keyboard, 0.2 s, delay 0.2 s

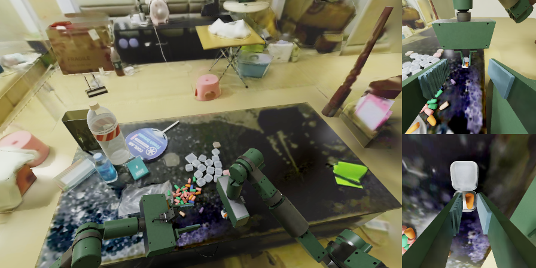R 101 736 286, 0 100 0, 33 0 -94, 22. L -30 615 229, 86 42 30, 32 1 -95, 61. Base. Camera 757, 0 72 69, 100 0 0

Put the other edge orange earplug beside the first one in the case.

R> d1 s1 z8 L> x1
